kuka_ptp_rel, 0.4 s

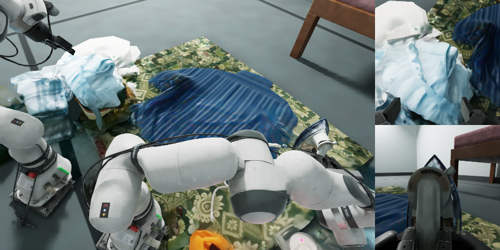R joints -68 65 -2 -72 92 91 -138, 507 -794 126, 94 33 -3, 33 -94 0, 28. L joints 7 -63 4 -160 -1 127 10, 355 284 410, 49 1 -87, -1 -100 -2, 89. Camera -140 -482 881, 57 26 -78, 41 -91 0

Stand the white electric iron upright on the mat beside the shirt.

R: PTP_REL {A1 -1.12, A2 0.79, A3 -0.29, A4 0.68, A5 -0.60, A6 -1.19, A7 -0.08}
R: GRIP(0.0)
L: GRIP(89.2)
